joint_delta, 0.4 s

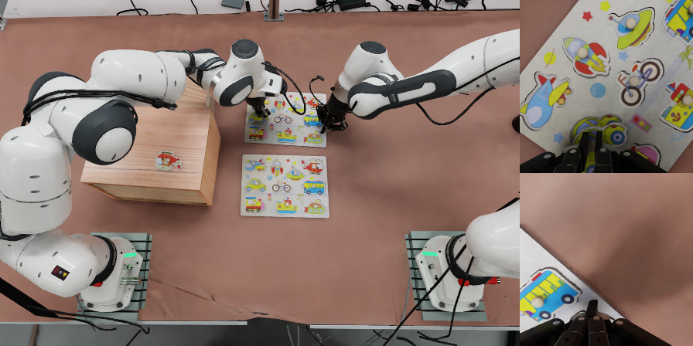R joints -14 43 46 -118 -20 142 87, 446 -173 20, -23 22 -95, -72 -70 1, 0. L joints -29 42 -14 -97 10 143 9, 511 59 35, 2 -9 -100, -83 -55 3, 12. Camera -52 39 1041, 31 2 -95, 0 -100 -2

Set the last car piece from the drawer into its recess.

R505515494502497514499500 L502502499497512520517488
